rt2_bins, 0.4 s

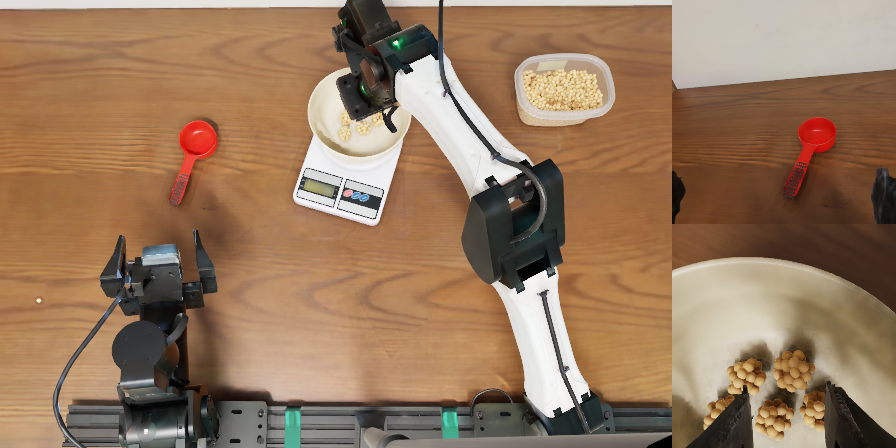R 505 8 102, 32 15 -94, 41 -91 0, 31. L 238 290 177, 98 18 -13, 15 -97 -17, 90. Camera 22 43 905, 32 1 -95, 1 -100 -1

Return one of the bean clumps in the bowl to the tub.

0 130 128 118 128 129 128 164 128 128 128 128 128 128 0
